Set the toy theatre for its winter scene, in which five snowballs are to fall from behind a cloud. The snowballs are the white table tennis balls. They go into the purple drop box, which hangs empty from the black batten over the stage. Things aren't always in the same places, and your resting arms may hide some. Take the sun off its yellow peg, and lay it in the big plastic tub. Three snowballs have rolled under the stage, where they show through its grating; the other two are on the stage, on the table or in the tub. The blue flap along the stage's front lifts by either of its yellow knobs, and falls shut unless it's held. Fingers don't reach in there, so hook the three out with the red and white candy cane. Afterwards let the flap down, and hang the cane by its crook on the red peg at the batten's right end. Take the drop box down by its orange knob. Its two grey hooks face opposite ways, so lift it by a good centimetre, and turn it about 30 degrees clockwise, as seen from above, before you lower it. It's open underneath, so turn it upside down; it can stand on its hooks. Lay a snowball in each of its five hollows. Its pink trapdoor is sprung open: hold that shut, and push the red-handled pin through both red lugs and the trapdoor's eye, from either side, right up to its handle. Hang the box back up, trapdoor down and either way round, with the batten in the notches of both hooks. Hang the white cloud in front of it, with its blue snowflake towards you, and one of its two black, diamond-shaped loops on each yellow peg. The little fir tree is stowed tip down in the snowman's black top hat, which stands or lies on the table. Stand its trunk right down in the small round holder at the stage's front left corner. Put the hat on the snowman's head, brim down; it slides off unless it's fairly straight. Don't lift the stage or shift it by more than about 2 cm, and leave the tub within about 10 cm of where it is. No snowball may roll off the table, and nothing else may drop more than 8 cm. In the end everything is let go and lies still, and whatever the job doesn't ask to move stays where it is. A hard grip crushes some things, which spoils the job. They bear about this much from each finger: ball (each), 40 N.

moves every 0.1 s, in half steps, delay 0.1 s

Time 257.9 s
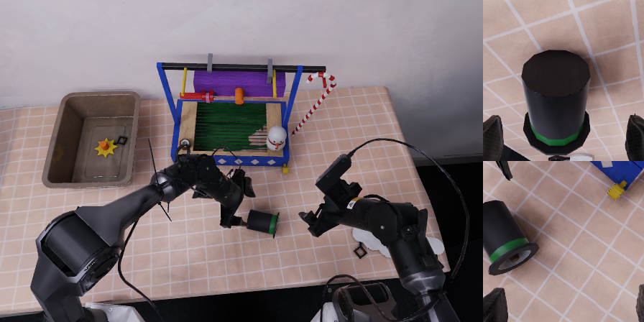C564 R546668303469586540572494569073 L509691303551585487525500597074

L498504498
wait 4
L508522495
L517538491502502500500
L519544491
L518540495
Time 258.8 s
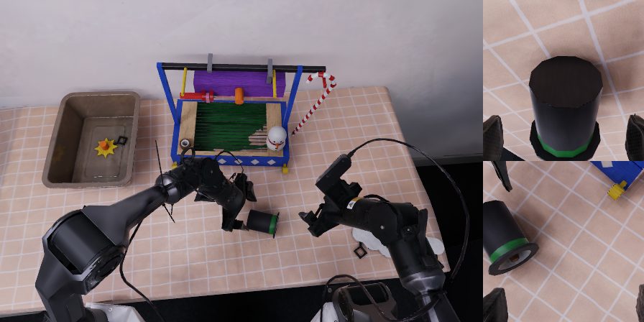C564 R546668303469586540572494569073 L510695301549586485527502596074

L518534497
L516528499
L512524499
L510520499
L508514501
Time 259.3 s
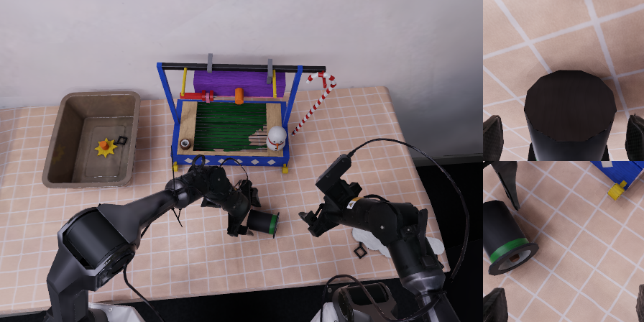C564 R546668303469586540572494569073 L513701300549586485527502596074

L508514501
L508516503
L508518503
L508514503
L506508502
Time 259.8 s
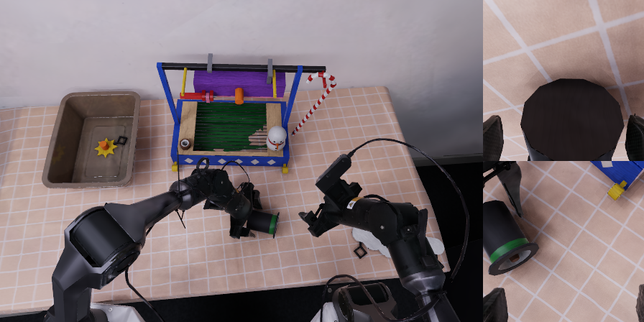C564 R546668303469586540572494569073 L514704300549586485527502596074

L504504504
L502502504
L502502504
L502502504502498500494
L500502504502498500494
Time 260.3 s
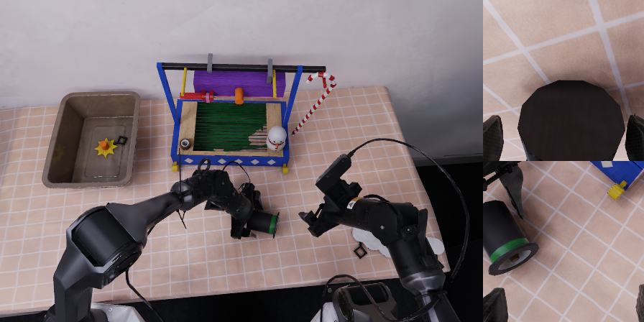C564 R546668303469586540572494569073 L515704300549586485527501596074

L500502502500500500488
L500502500500500500488
L498500500500500500488
L498500500500500500488
L500500500500500500488
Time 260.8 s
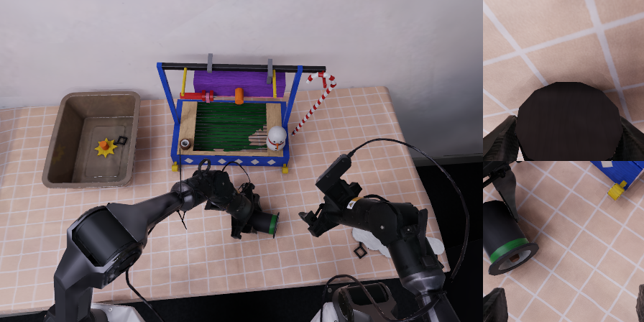C564 R546668303469586540572494569073 L515705300550586486526501596053

L500498500500500500488
L500498500500500500494
L500498500500500500494
L500498500500500500494
L500498500500500500504
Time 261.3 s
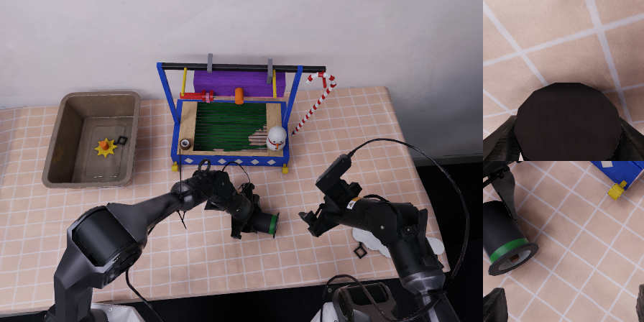C564 R546668303469586540572494569073 L515705300550586486526501596052

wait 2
R512488501502508500500 L500468502502504498500
R524474502504516502500 L500440502502506498500
R520478502502514502500 L500442504504506496500
R530470502504520504500 L505448510509518491500
R540460501504528506500 L509462517515530487500
R548450502505534508500 L510468521519540483500
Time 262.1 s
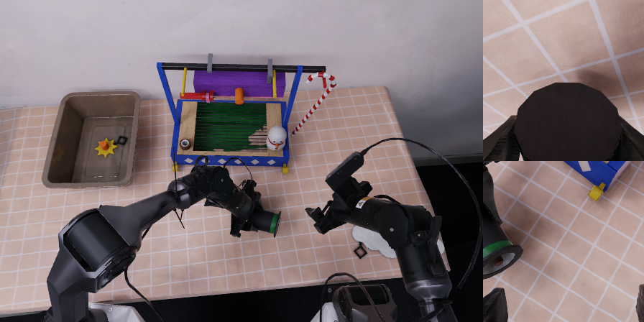C564 R551663304472584546578492562073 L515699300550585485532498595052

R550446502507536511500 L514472521520542480500
R530466498503524508500 L515482519520544482500
R512484497500510504500 L517488519520544482500
L517492519520544482500
L518492520520544482500
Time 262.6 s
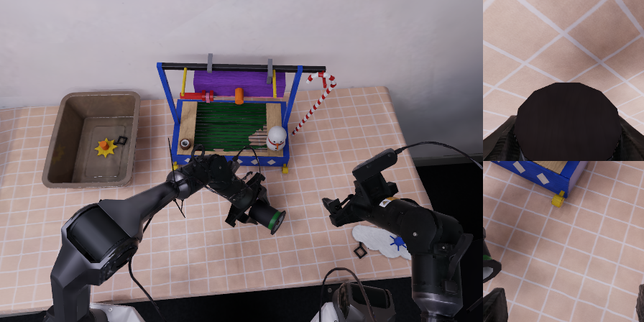C564 R558655304477581554588494547073 L517696304555581481557480580052

L519504518520544482500
L519516518522544482500
L519532516525540486500
L519542516529538490500
L515520513534524503500
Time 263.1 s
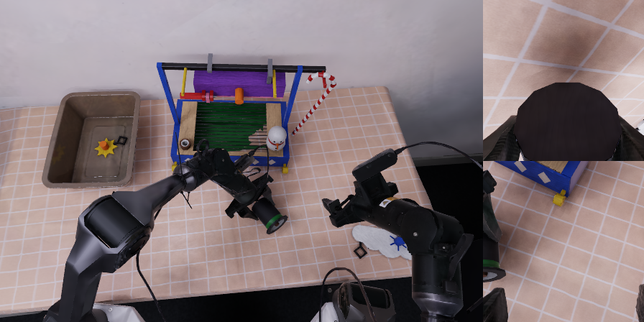C564 R558655304477581553588494547073 L519701306557579475575464556052

L511496515541510511500
L509476511547502518500
L505466508549500520500
L503470508546498522500
L501472508546498522500
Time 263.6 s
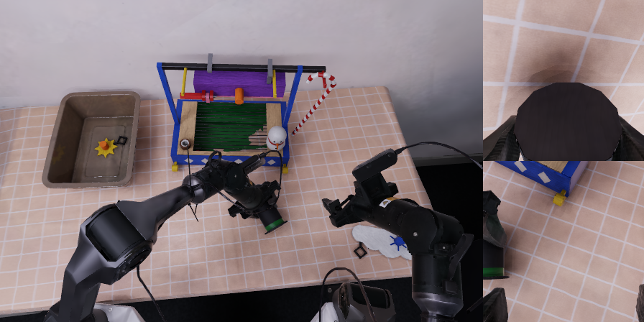C564 R558655304477582553588494547073 L521701307546589493583460538052

L502474504546498522500
L504476502546498522500
L506478502546498522500
L504480502546498522500
L504482502544498522500
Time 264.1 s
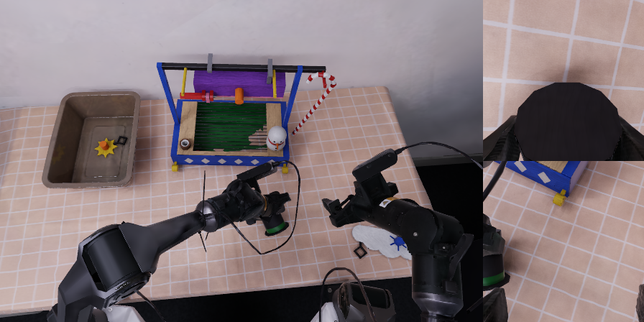C564 R558655304477582553588494547073 L522698306530593521590465526052

L502484502544498522500
L498486502538498521500
L496488500535498519500
L496492502525498516500
L496494504519498512500
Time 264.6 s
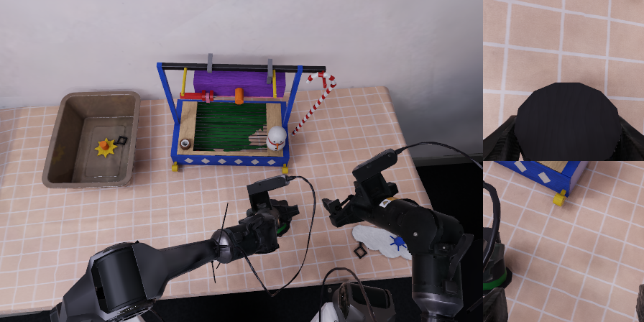C564 R558655304477582553588494547073 L523696305519588544594471518052

L496496506511498507500
L498494506508496505500
L493494517
L486494529504498500500
L485492539
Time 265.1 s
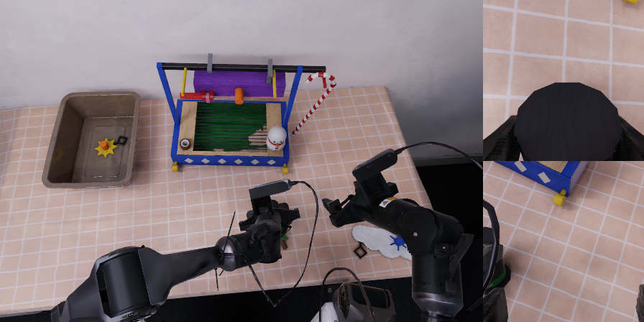C564 R558655304477582553588494547073 L522696305514586550595475517052

L481492543
L481490543
L481490541
L481488539
L481488539
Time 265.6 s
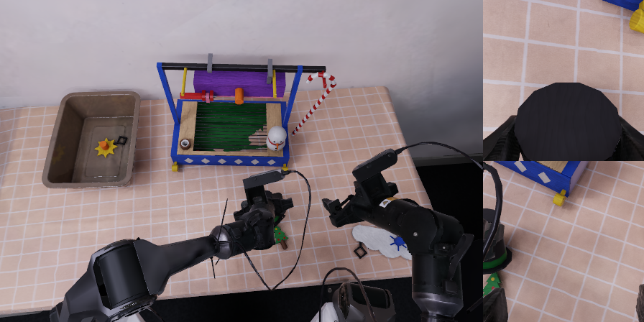C564 R558655304477582553588494547073 L518696312513585551595475517052

L488490527
L490488523
L492488523
L492488523
L495488518
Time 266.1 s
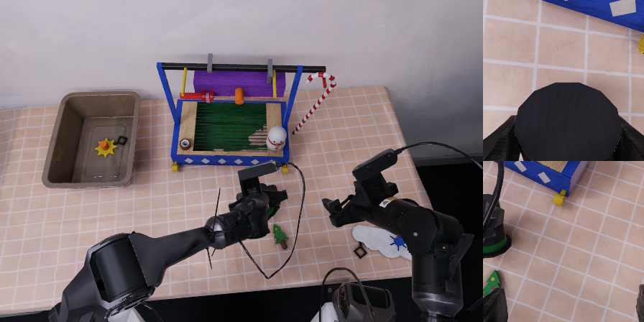C564 R558655304477582553588494547073 L515696317513585550595475517052

L495488518
L495488518
L494488520
L492486521
L495486518
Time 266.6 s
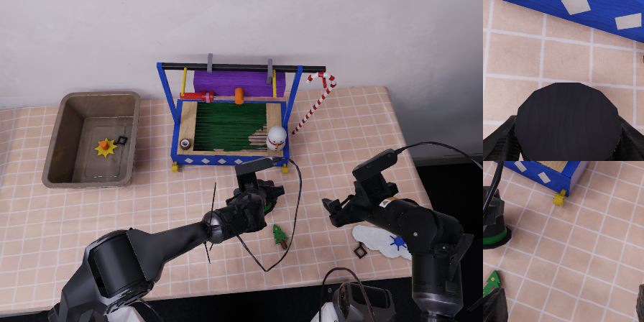C564 R558655304477582553588494547073 L514696320513585550595475517052

L499486512
L501486508
L504486506
L504486506
L504486506
L504488506
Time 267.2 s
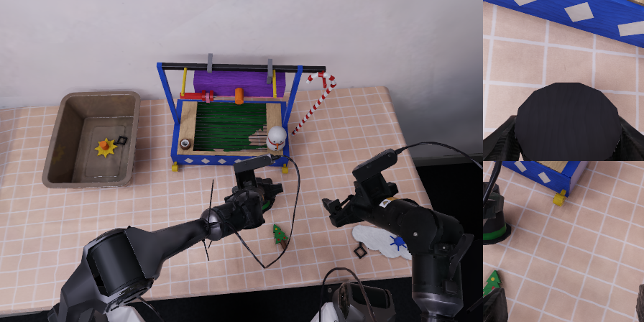C564 R558655304477582553588494547073 L513696321513585550595475517052

L502492504
L502494502
L502496502
hold
hold
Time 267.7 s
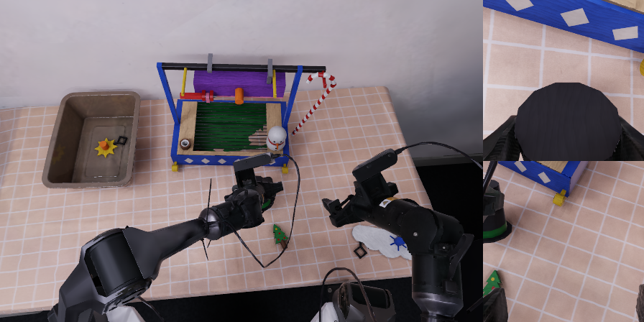C564 R558655304477582553588494547073 L513694321514585551595474517052

hold
R514502501504510502500 L500470500
R528506504506520504500 L500440500
R526508504504518504500 L498442500
R528510504506518504500 L496434506506500506500
R534508507508520505500 L499432512509500509500
R538510507510524505500 L501424514511502511500
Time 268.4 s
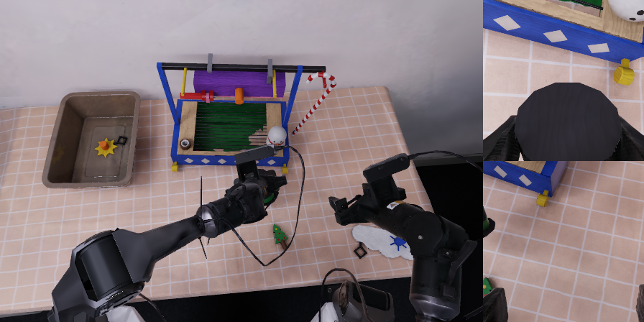C564 R563655304481580557594497535073 L514684323515584553595473515052

R526506506508516503500 L506420525517504511500
R514504505504506500500 L512422531523506516500
R506504504 L514434531525506516500
R502504504 L517444537526506520500
R502506504 L519450542530506522500
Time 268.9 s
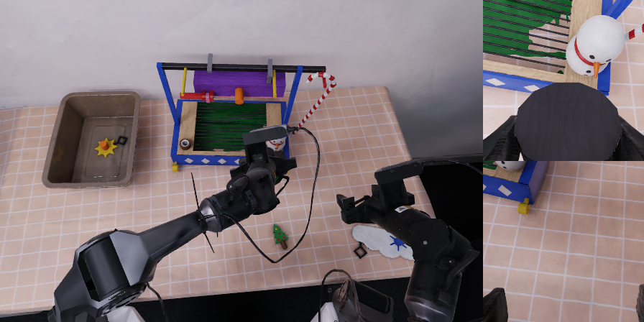C564 R567655304485577562596497527073 L517666330513576564597476508052

R502506502 L515464533524504520500
R500504502 L517468537526506520500
R502504502 L522470546530506522500
L528476554536508525500
L530482555540508525500
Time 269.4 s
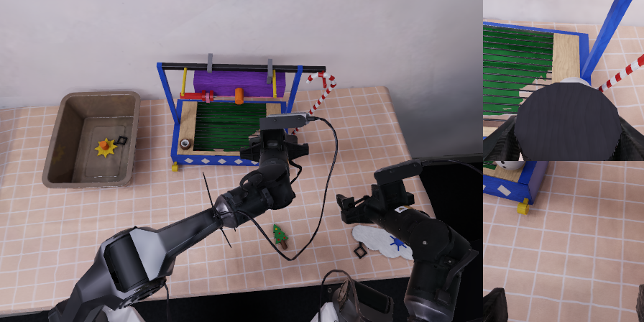C564 R567656304485577562596497527073 L522657340509563577599486499052

L528492550536508523500
L528494546532508521500
L524496530523506514500
L516502525515504509500
L510508525510502505500
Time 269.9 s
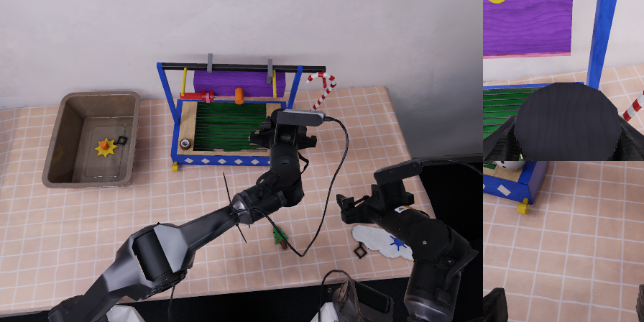C564 R567656304485577562596497527073 L526655349506547588600500493052

L510512525508502505500
L506514523508502505500
L504514520506502504500
L503514518
L503514518
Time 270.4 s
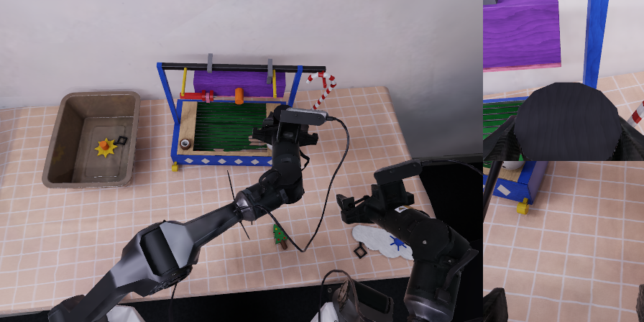C564 R567656304485577562596497527073 L528657353507543590600503491052

L503516518
L503512512
L501510508
L502508504
L502506502
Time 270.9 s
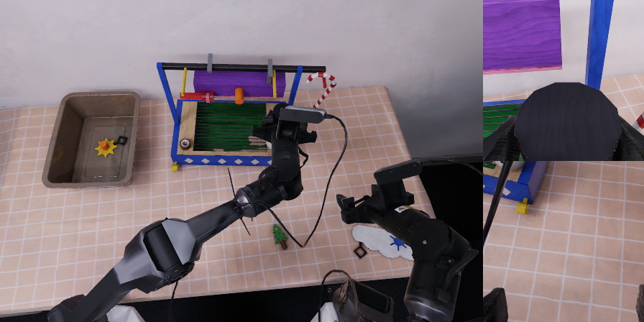C564 R567656304485577562596497527073 L528658355507542590600503491052

L502506502
L502506502
L502506502
hold
hold
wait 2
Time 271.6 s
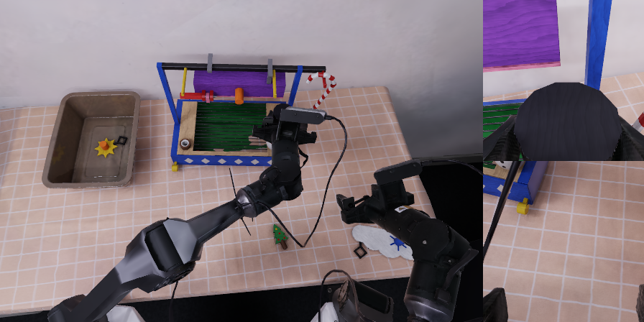C564 R567656304485577562596497527073 L528659356507542590599504491052

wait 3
L498508502502500500500
L496518504504500498500
L496518504
L496512502
L496500500
L494506500
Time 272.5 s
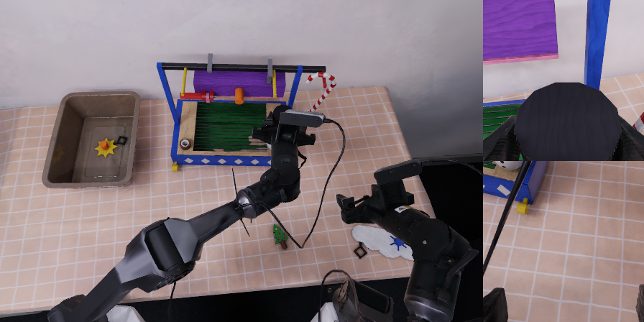C564 R567656304485577562596497527073 L528661356508540591599504490052

L494512500
L496516500
L496510500
L496512500
L494518500
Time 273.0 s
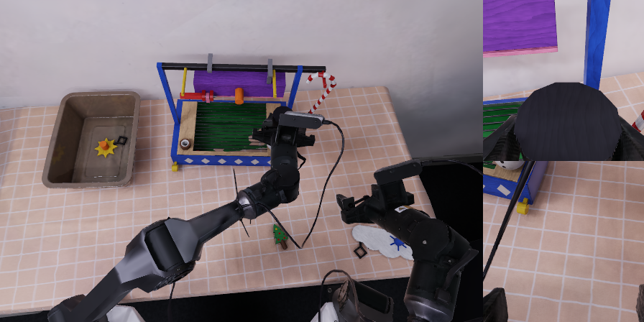C564 R567656304485577562596497527073 L528663356508540592599503490052

L494522498
L496518498
L496516500
L496516500
L496516500
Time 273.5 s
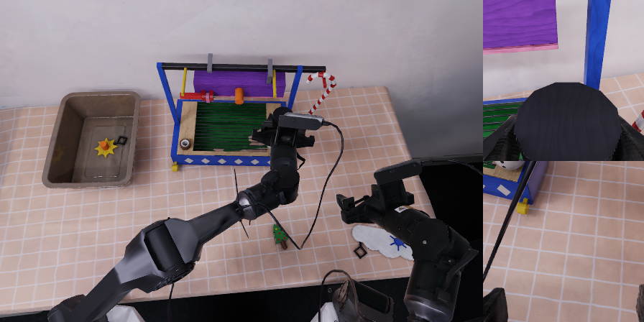C564 R567656304485577562596497527073 L528663356508539592599503490052

L496516500
L496516500
L496516500
L496516500
L496514500
L498512500
L498510500
L498510500
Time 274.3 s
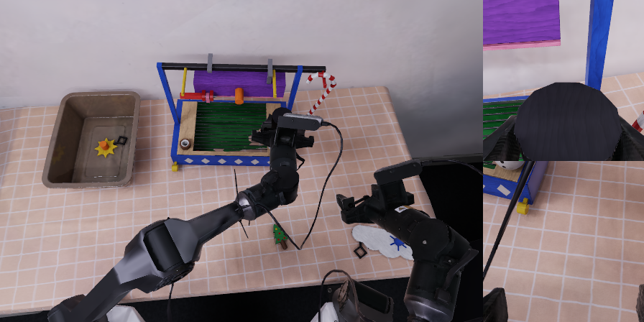C564 R567656304485577562596497527073 L528664356508539592600503490052

L498508500
L498506502
hold
hold
L500500502500500502529
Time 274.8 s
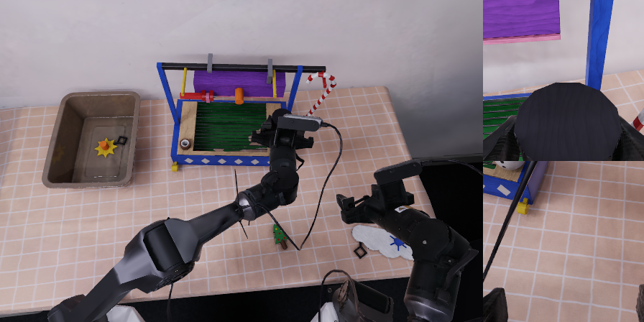C564 R567656304485577562596497527073 L528665356508539592599503490052

L500500502500500502529
L500496500500500500517
L504482496
L504478494
L504478494
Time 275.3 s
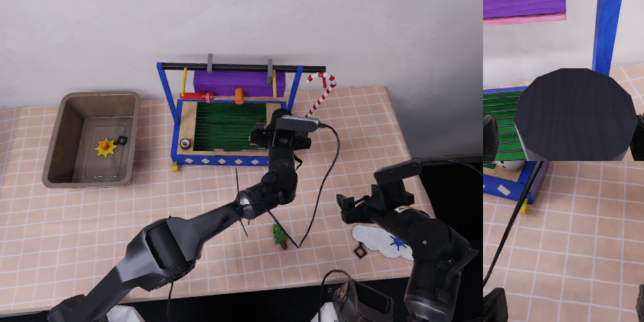C564 R567656304485577562596497527073 L527668357506541591600504491080

L502480496
L498472472
L495466443
L495470435
R488514497492500497494 L480478430498500504500
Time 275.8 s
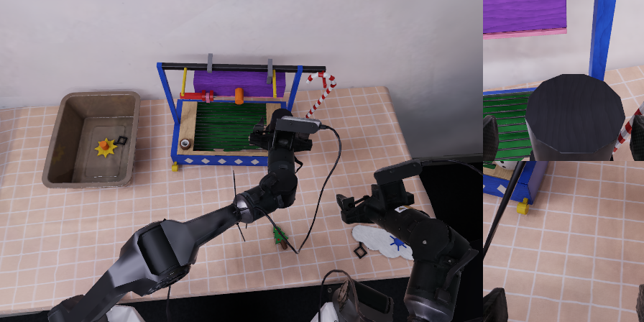C564 R567656304485577562596497527073 L527664354508541591599503490080

R477530492484498495494 L461486431493500507500
R471542490478500494488 L447490430491498511500
R485534491483502493490 L460492449493498507500
R483536491483502491495 L452500454489498509500
R475540488481500490500 L440506453485500513500
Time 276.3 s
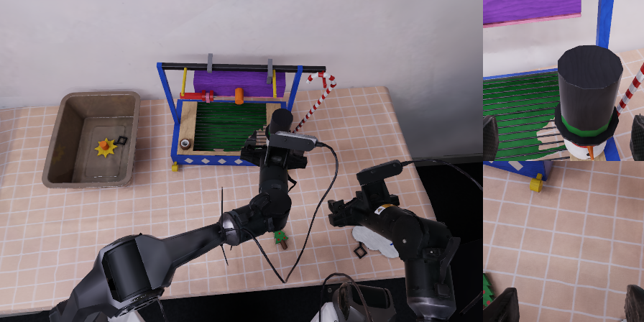C564 R561662302485584552595498531059 L521658339508544589599507488080

R467548485475498488500 L428508448483502517500
R479538490481500490500 L443508457485500515500
R477538490483500491500 L443508457485502515500
R473542488481498488500 L436510453483502517500
R465548485477498488500 L426510446482502519500
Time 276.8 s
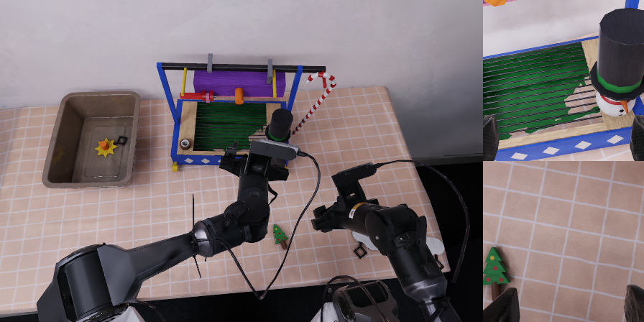C564 R555671299489592538594498534059 L509657330505554584598513485080

R475536490483500491500 L441508457487500515500
R475536488481500490500 L439508459485502515500
R471540486479498488500 L433508457483502515500
R465544485477496488500 L422508452481502517500
R473532490483498491500 L435508465485500515500
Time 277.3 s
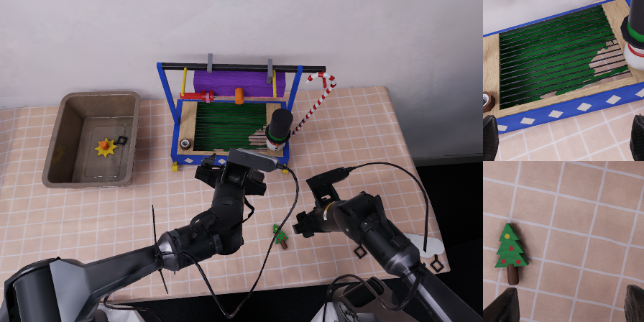C564 R547680296494598521593498536059 L496656321503563578596520480080

R471532490483496491500 L432510466485500515500
R465534491481496490500 L425510464483502515500
R459540489477496490500 L415510459481502515500
R467530491482498495500 L432510468485500511500
R463532491482498495500 L432510470485500509500
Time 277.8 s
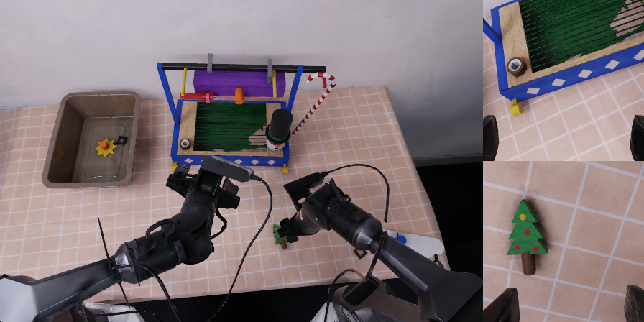C564 R541689293502600504591497540059 L482655313500570571594524475080

R459536489480498494500 L424510468483500509500
R451542488477496492500 L413508465481502511500
R461530491482498495500 L432508472485502509500
R476514498492498497500 L432508474486500505500
R488500501 L426510474486498503500
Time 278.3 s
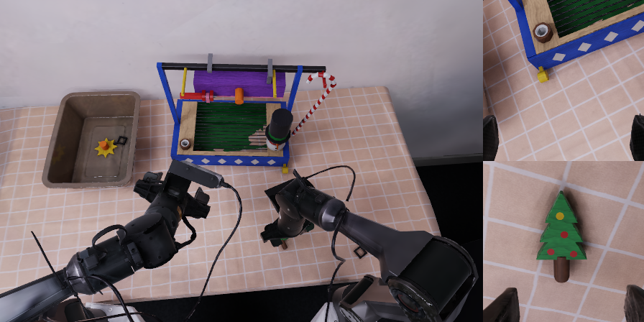C564 R534697290507599488590498543059 L468654307499577564592525471080

R494496504 L414508469484498501500
R494496504 L434510475488500503500
R494496504 L434510475490498501500
R494496504 L428508474490494497500
R496496502 L416508471490492495500
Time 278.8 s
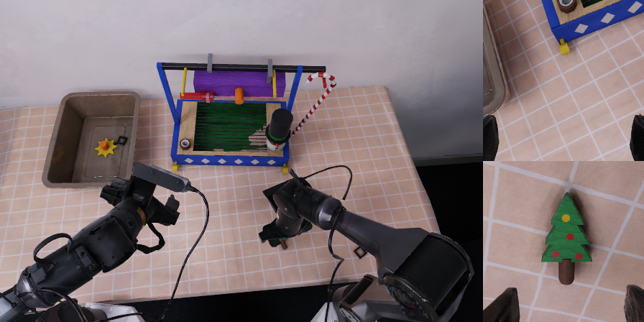C564 R533698290507599488590499543059 L454653302500581559593522471080

L436508477492494497500
L438508475494492496500
L430508472494488494500
L420508470496484494500
L440508477496488496500
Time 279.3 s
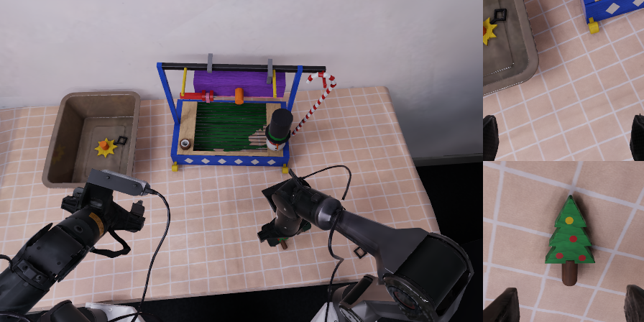C564 R533697290507599488590499543059 L438651298500582558596516477080

L440508475498484496500
L432506472500478494500
L422506470503474492500
L446508478500482496500
L448506478500480496500
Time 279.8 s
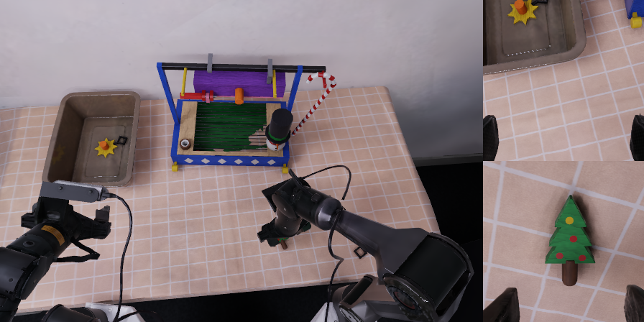C564 R533697290507599488590499543059 L424650293495580560599513491080

L440502475504472496500
L442506477502472496500
L438506475502468496500
L432504472502464496500
L449506480502472498500
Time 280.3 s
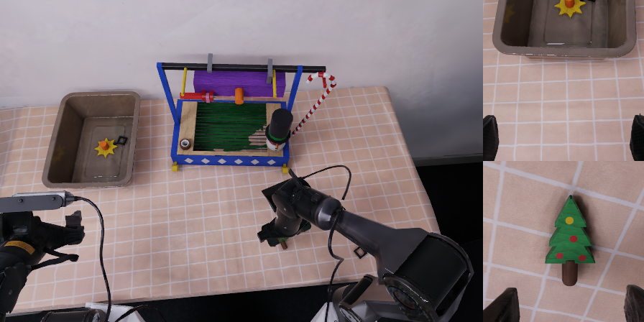C564 R533697290507599488590499543059 L410649287483577562598511514080

L448506478502470498500
L440506475502464498500
L451504482502472498500
L447504482500472496500
L437504479500468496500
